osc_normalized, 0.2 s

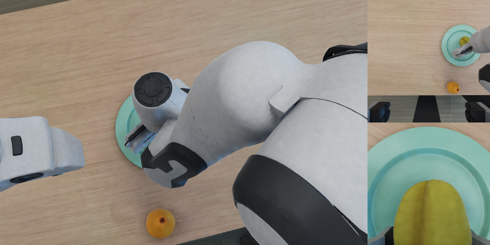R 449 40 58, 2 -1 -100, 50 -87 2, 51. L 326 249 417, -3 -1 -100, 0 -100 1, 78. Camera 221 38 913, 25 -6 -97, -23 -97 0

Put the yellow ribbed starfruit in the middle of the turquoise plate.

[0.015, 0.005, -0.022, 0.000, 0.000, 0.000, -0.17, 0.000, 0.000, 0.000, 0.000, 0.000, 0.000, -0.99]
